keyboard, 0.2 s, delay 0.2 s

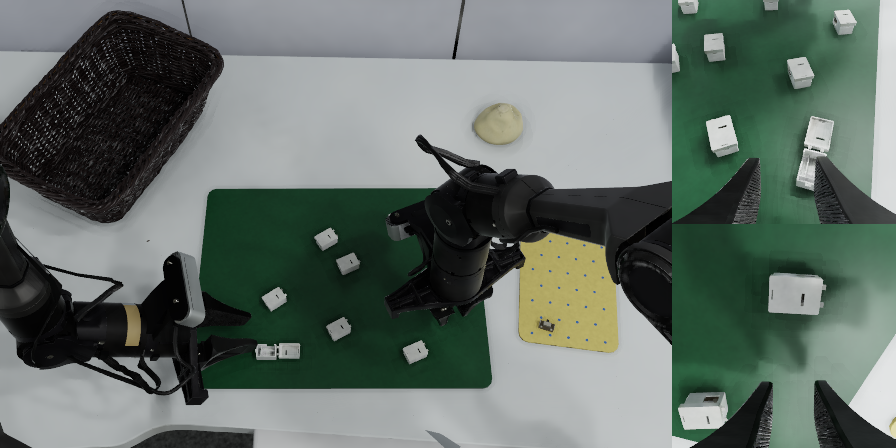R 130 828 363, 5 100 -5, 92 -2 38, 23. L -115 820 332, 81 55 20, 25 -1 -97, 29. Camera 866, -1 86 50, 100 1 0

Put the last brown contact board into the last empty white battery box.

R> d20 f1 s3 q8 L> f1 s3 e3
